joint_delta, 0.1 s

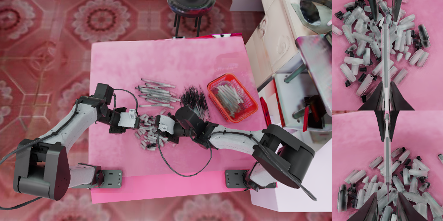R joints 54 99 40 20 -23 -18, 190 67 64, 10 81 -57, 99 -12 1, 23. L joints -10 85 44 -48 37 86, 205 169 68, -8 -60 -80, -99 13 1, 9. Camera 0 40 862, 33 -1 -94, 0 -100 1

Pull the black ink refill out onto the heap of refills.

R507514523484507508501 L500500500500500500491
